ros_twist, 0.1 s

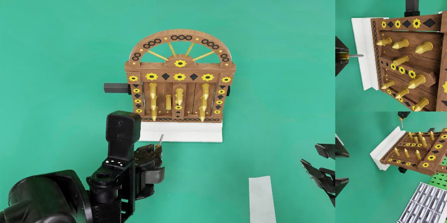R 422 -203 184, 68 45 -57, 65 -73 21, 33. L 470 85 100, 70 -32 -64, -27 -95 18, 11. Camera 140 55 832, 50 0 -86, 1 -100 0

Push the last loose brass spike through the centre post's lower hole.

right_twist: {linear: {x: 0.000, y: 0.000, z: 0.000}, angular: {x: 0.00, y: 0.00, z: 0.00}}
right_gripper: {position: 0.033}
left_twist: {linear: {x: 0.041, y: -0.084, z: 0.024}, angular: {x: -0.16, y: -0.01, z: 0.52}}
left_gripper: {position: 0.000}
